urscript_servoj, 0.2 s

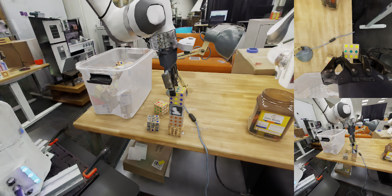R joints -35 7 10 -136 -22 150 -113, 482 -248 217, 6 -22 -97, -96 -27 0, 57. Camera -1 -468 486, 70 52 -49, 57 -82 -5
servoj([-0.6043, 0.1282, 0.1664, -2.3705, -0.3835, 2.6155, -1.9740])
rq_move(91)

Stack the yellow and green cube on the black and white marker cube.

servoj([-0.6044, 0.1360, 0.1665, -2.3690, -0.3847, 2.6193, -1.9727])
rq_move(189)
